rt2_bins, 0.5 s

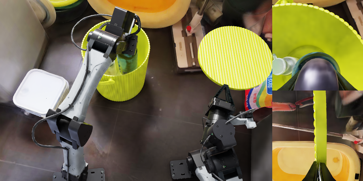R 198 -296 321, 90 -44 2, 1 -2 -100, 5. L 423 2 298, 57 -21 -79, -33 -94 2, 37. Camera -102 19 1032, 41 -4 -91, -10 -100 0

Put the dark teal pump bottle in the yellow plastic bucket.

0 128 128 128 128 128 128 255 140 126 90 132 131 133 255
